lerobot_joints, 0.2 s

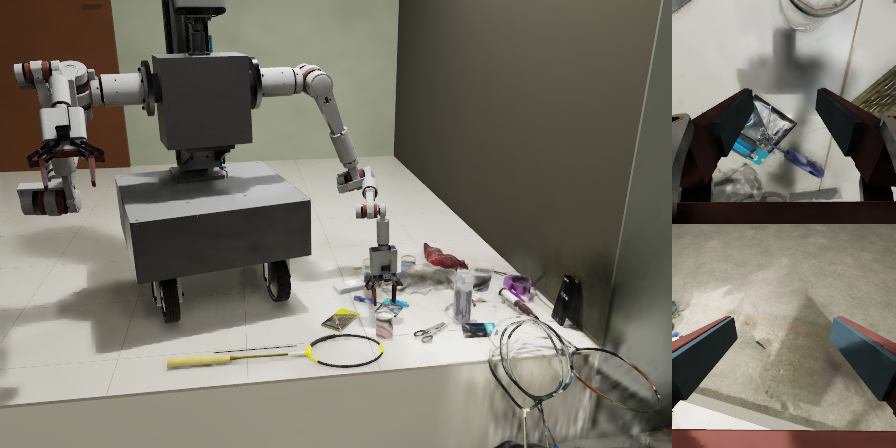R joints 153 -77 -83 -98 11 112 -5, 723 -405 644, 77 -1 -64, -1 -100 1, 78. L joints -84 -65 113 -102 -17 87 -14, 435 469 71, 1 4 -100, -22 -97 -5, 57. Torso joints 11. Base. Camera 1967 -372 977, -86 38 -34, 40 92 0
{"right_j1.pos": 153.0, "right_j2.pos": -77.4, "right_j3.pos": -83.4, "right_j4.pos": -98.2, "right_j5.pos": 10.8, "right_j6.pos": 111.7, "right_j7.pos": -5.1, "right_grip.pos": 100, "left_j1.pos": -84.2, "left_j2.pos": -65.5, "left_j3.pos": 113.5, "left_j4.pos": -102.3, "left_j5.pos": -17.2, "left_j6.pos": 87.2, "left_j7.pos": -13.7, "left_grip.pos": 72, "t1.pos": 10.7, "forward.pos": 0.0, "left.pos": 0.0, "turn_left.pos": 0.0}

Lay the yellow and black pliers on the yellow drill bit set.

{"right_j1.pos": 153.0, "right_j2.pos": -77.4, "right_j3.pos": -83.4, "right_j4.pos": -98.2, "right_j5.pos": 10.8, "right_j6.pos": 111.7, "right_j7.pos": -5.1, "right_grip.pos": 100, "left_j1.pos": -83.9, "left_j2.pos": -64.7, "left_j3.pos": 103.9, "left_j4.pos": -100.1, "left_j5.pos": -20.5, "left_j6.pos": 88.5, "left_j7.pos": -3.0, "left_grip.pos": 74, "t1.pos": 10.7, "forward.pos": 0.0, "left.pos": 0.0, "turn_left.pos": 0.0}
